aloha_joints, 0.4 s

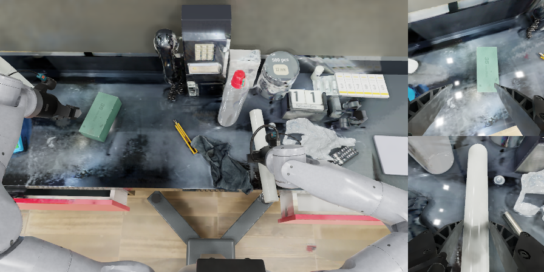R joints -7 -27 -2 -129 143 25 -72, 387 -151 25, 41 4 -91, 11 -99 1, 43. L joints -61 -48 97 -72 -103 38 -43, 475 466 145, 33 -9 -94, -29 -96 -1, 82. Camera 114 43 899, 35 0 -94, 1 -100 0
[-1.065, -0.831, 1.695, -1.259, -1.797, 0.658, -0.758, 0.99, -0.114, -0.474, -0.042, -2.245, 2.501, 0.437, -1.261, 0.53]

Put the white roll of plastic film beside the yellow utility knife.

[-1.065, -0.831, 1.695, -1.259, -1.797, 0.658, -0.758, 1.00, 0.018, -0.422, 0.047, -2.298, 2.735, 0.514, -1.368, 0.35]
